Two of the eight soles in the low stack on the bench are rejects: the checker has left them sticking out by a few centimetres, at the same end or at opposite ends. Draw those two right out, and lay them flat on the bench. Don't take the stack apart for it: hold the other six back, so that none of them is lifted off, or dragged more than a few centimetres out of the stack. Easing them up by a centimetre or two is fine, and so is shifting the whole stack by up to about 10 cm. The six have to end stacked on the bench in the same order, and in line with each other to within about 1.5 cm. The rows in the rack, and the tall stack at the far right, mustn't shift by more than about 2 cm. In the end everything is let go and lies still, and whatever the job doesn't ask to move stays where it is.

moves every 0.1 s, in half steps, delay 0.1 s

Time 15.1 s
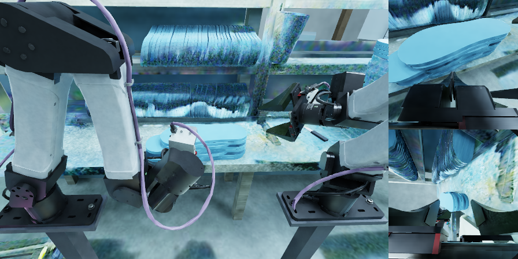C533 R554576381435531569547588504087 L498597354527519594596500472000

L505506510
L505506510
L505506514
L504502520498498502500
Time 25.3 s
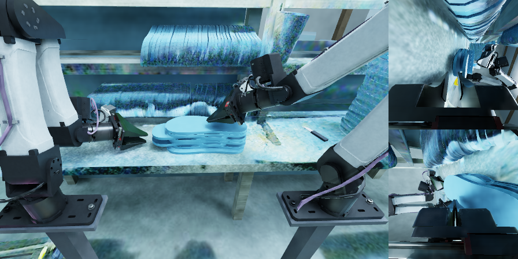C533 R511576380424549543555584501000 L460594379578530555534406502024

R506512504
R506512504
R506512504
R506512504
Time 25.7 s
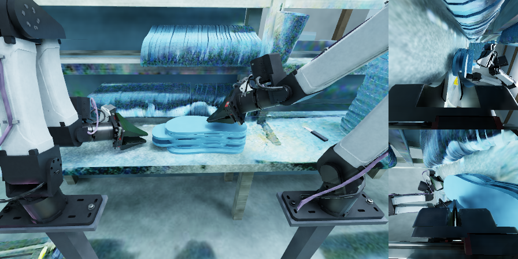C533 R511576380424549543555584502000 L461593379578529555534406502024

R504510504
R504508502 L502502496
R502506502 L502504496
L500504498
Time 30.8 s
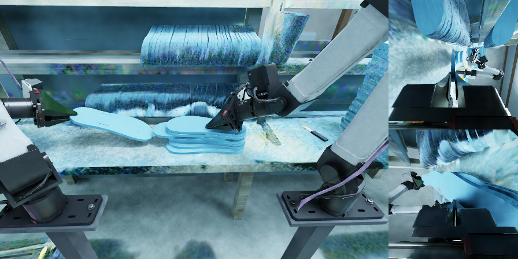C533 R511583381425548545556583505000 L409574379573528562539408495009

R511514481492502497500 L508488475487506487492
R511506481492502497500 L518486476485506485492
R511500481492502497500 L519488480485506485492
R511494481492502497500 L519488480485506485492
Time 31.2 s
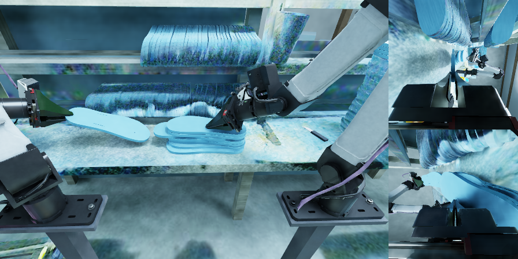C533 R511583381425549545556583504000 L407574378573528562539408494009

R507490485494500498500 L517488481485504485492
R505482490 L517488481485504485492
R502476494 L517488483485504485492
R500474496 L517488483485504485492
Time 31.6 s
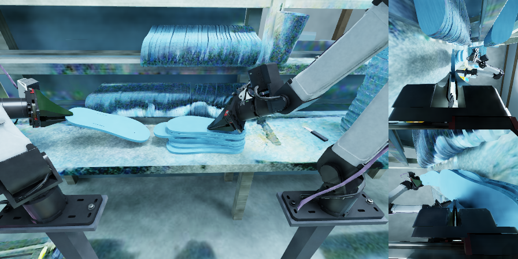C533 R512583379426552543558582501000 L407574378574527562539408494009

R500478498 L517490483485504485492
R500484498 L517488483485504485492
R500486498 L517488483485504485492
R500484500 L517488483485504485492
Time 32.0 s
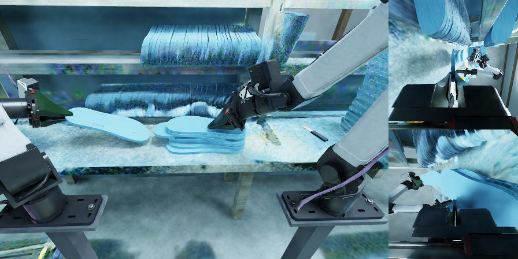C533 R512582379426552543558581501000 L407574378574527562539408494009

R498484500 L517488481483504485492
R498482500 L517488481483504485492
R498482500 L517488483483504485492
R498482500 L517488483485502485492
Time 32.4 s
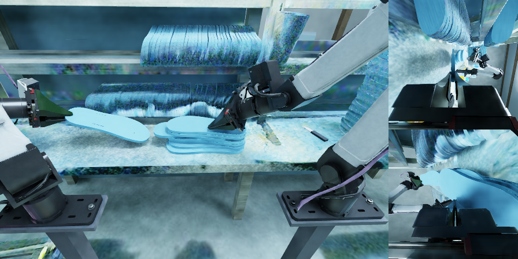C533 R513582379426553543558581500000 L407574378574527562539408494009

R498482500 L519488482485502485492
R498482500 L519488482485502485492
R498482500 L519488482485502485492
R498484500 L519488482485502485492
R498492500 L519488482485502485492
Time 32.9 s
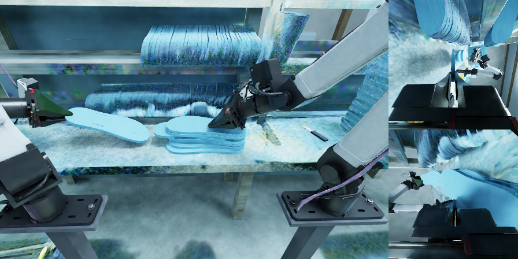C533 R512580379426551543558582501000 L407574378574528562539408494009

L519490482485502485492
L517490485485502487492
L513492487489502489492
L511494489489502491492
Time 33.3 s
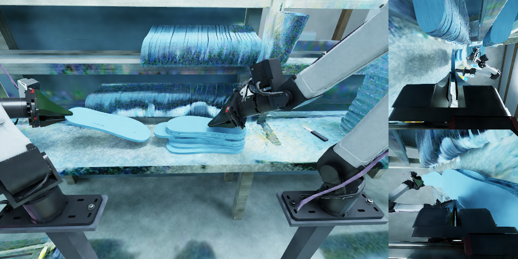C533 R512580379426551544557582502000 L408573377575527560537407496009

L511494489491502491492
L509496491491502493492
L509496491491502493492
L509496491493502493492
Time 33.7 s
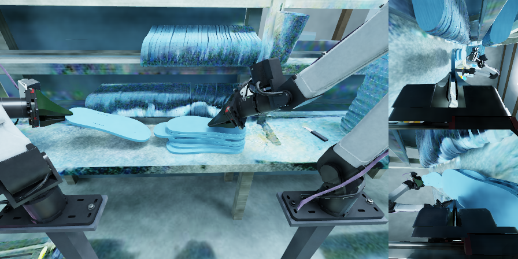C533 R512580379426551544557582502000 L408573377575528560536407497009

L507496493493500493492
L507496493493500493492
L507496493493500493492
L507496493493500493492
L496498498493500493492
L482502505493500493492
L463508519496500496492
L448510532
L460514547
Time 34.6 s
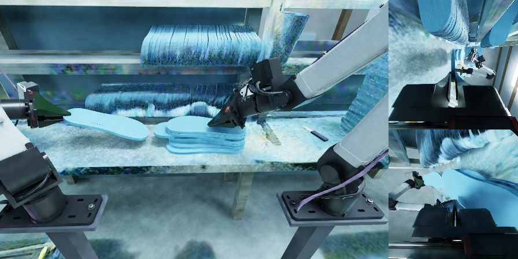C533 R512580379426551544557582501000 L405574378576527560533406501009

L475520558
L491540543500500502506
L499564532500500506500
L501574516503498510514
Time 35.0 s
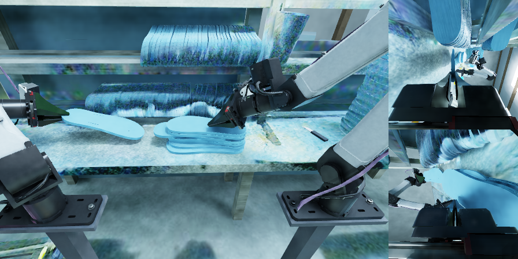C533 R512580379426551544557582501000 L400578384576528559534406502009

L502576506505498510500
L502570502505500512496
L498556504507502511489
L498548502505502512500
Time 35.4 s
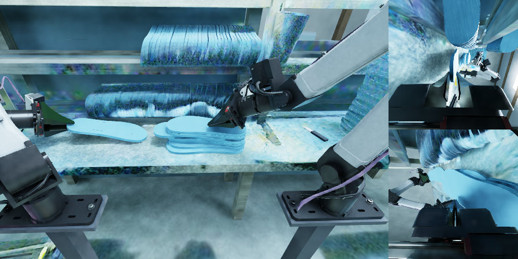C533 R512580379426551544557582501000 L401587384574530560534406504015

L498546502507502513500
L500546500507502513500
L498546500507504513500
L498544502507504513500
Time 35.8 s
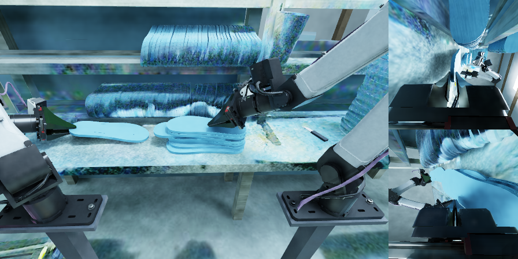C533 R512580379426551544557582501000 L401590384574530560535406504013

L496542502507504515500
L500540502507504515516
L502540502507504515516
L502532502505504514511
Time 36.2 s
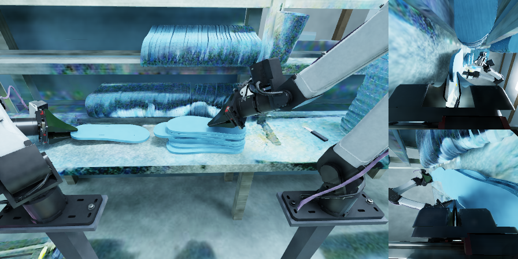C533 R512580379426551544557582501000 L401593383573531560537407503023

L502524504505504510500
L500518504503504508500
L502516504503504508500
L502516504502502506500
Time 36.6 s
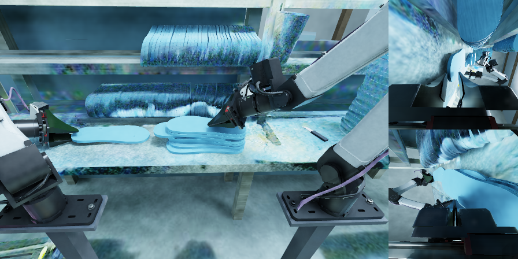C533 R512580379426551544557582501000 L401595383573532560539408502029

L502514504502502506500
L502514502502502506500
L504514502502504506500
L504512502502504506500
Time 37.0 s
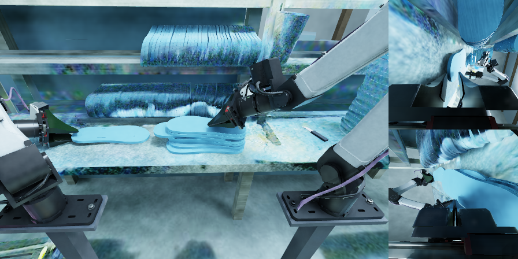C533 R512580379426551544557582501000 L401595383573533561539408502029

L504512502502504506500
L504512502502502506500
L504512502502502506500
L504512502502504506500
L502510504502504506500
L502510504502504506500
L502510504502504506500
L502510504502502506500
L502510504502502506500
L502510504502504506500
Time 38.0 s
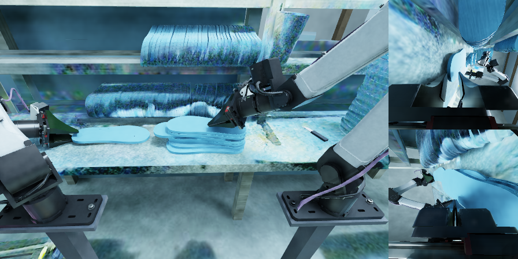C533 R512580379426551544557582501000 L401596383573533560539408503029

L502510504502504506500
L502510504504504506500
L502510504502504506500
L502510504502504506500
L502510504502504506500
L502508504504504506500
R500500502500502500500 L494510502504504506500
R500500504 L486508503504502504500
R499500508500506500500 L474506502502502504500
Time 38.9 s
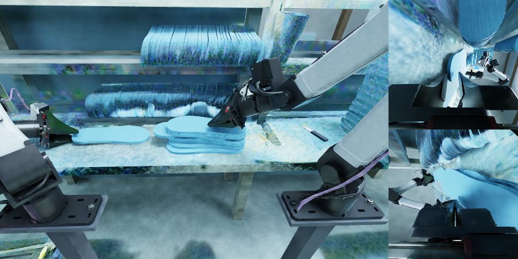C533 R512580379426551544557582501000 L401596383573533560539408503029

R499498512500508500500 L466500503504504506500
R499498516500508500500 L462486505505502508500
R500496520502510500500 L468470505504500506500
R502498522502510500500 L510458501504500502500
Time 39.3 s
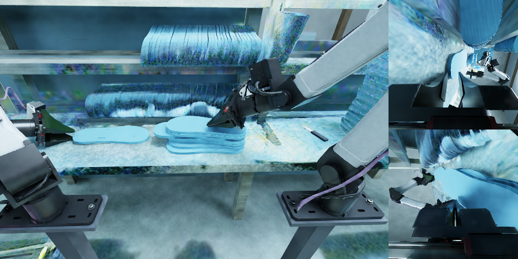C533 R512580379426551543557582500000 L397596384572533560540408502029

R502498520502512500500 L544450498
R502496520504510500500 L572450496506498502500
R501494518504510500500 L583454505510496505500
R501494518504508500500 L563466515514496505500
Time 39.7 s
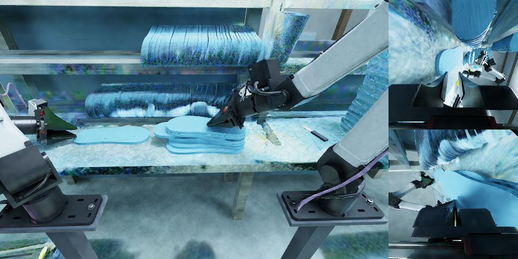C533 R512580380427552544557582498000 L405591381573534559538408505029

R501494516504508500500 L558476521516494505500
R501494514504506500500 L558480525518492505500
R503496512504506500500 L556480522516492503500
R503496512504506500500 L556476528520492504500
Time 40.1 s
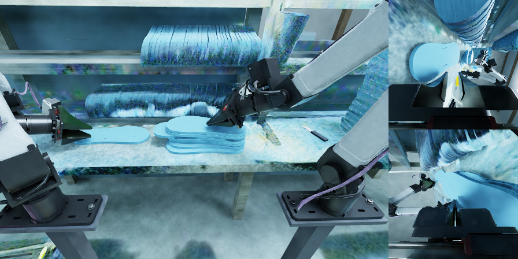C533 R512580380427552545557582498000 L418589379573535559538408507029

R503496512504506500500 L557476534522492504500
R503496512504506500500 L553476530522494504500
R503496512504506500500 L553474534524494504500
R503496512504506500500 L553474538527492506500
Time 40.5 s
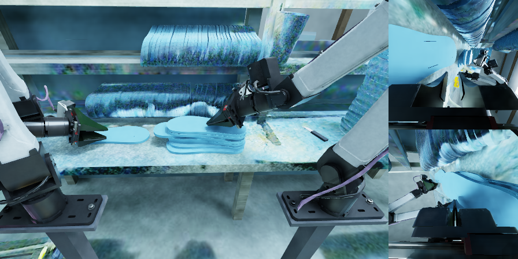C533 R512580381428552546557582497000 L430589378572534560536407508029

R501496510 L551476534525494508500
R501496508 L551474540525492510505
R498496504 L552470548529490512505
R498494504 L548470542529490510500
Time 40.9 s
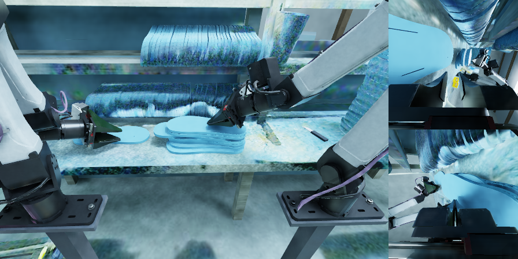C533 R512580381429552547558582497000 L442590377573533560535407509032

R498494504 L548470546529486508500
R498494504 L542472549529484508500
R498494504 L544474545527486506500
R498494504 L523470542529486506500
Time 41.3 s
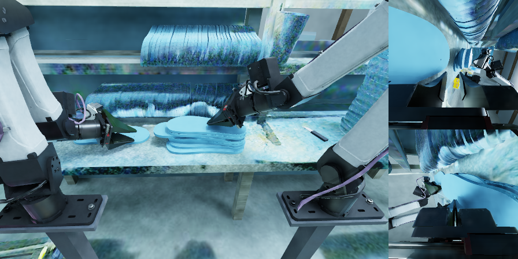C533 R512580381429552547558582496000 L453591378573534560536407508033

R498494504 L516466545529486506500
R498494502 L515468539528488504500
R498496502 L521472532524490504500
L518474529524490502500
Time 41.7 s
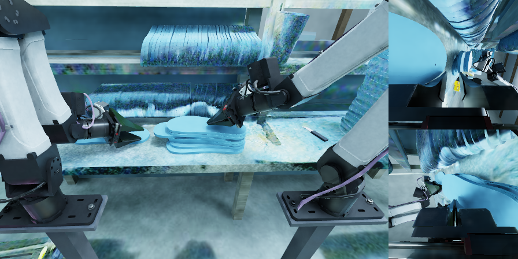C533 R512580382429552548557582497000 L457591380571533563537407507033

L514470529524490502500
L512470529524492502500
L512468529526492502500
L514470529526492502500
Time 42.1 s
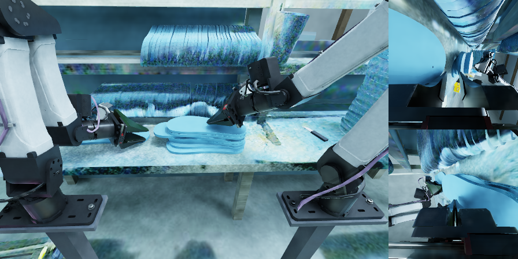C533 R512580382429551548557582497000 L460592381570533564538408507033

L510470527524492502500
L504466528524494500500
L500462526526494500500
L500462524526494500500
